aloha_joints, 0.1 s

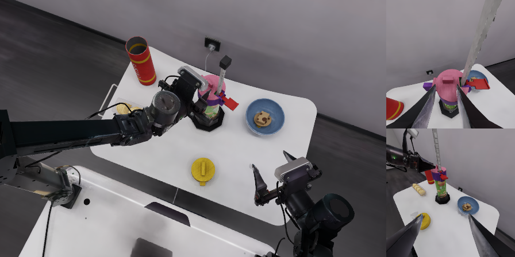R joints -5 40 22 -9 -45 -22, 257 -211 242, 69 64 -34, 68 -73 0, 87. L joints -44 91 54 18 -24 -7, 387 19 253, 87 -34 -36, -36 -93 1, 39. Camera 75 -68 912, 28 10 -95, 34 -94 0
[-0.776, 1.590, 0.942, 0.311, -0.411, -0.119, 0.45, -0.084, 0.698, 0.390, -0.162, -0.792, -0.389, 0.99]

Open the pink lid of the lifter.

[-0.758, 1.648, 0.978, 0.361, -0.391, -0.114, 0.43, -0.084, 0.698, 0.390, -0.162, -0.792, -0.389, 1.00]
